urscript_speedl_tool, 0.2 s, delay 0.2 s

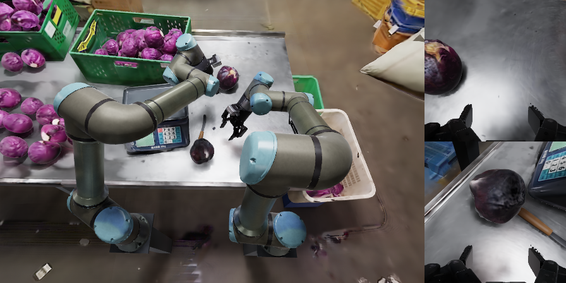R 65 916 554, -46 85 -28, -52 0 86, 74. L 16 860 787, 41 91 9, 23 -1 -97, 74. Camera 1032, 0 87 48, 100 0 0

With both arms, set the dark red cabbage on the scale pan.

speedl(in_tool([0.000, 0.000, 0.000, 0.00, 0.00, 0.00]), a=5) # right
rq_move(40) # right
speedl(in_tool([-0.155, 0.280, -0.111, 0.11, 0.01, -0.20]), a=5) # left
rq_move(39) # left
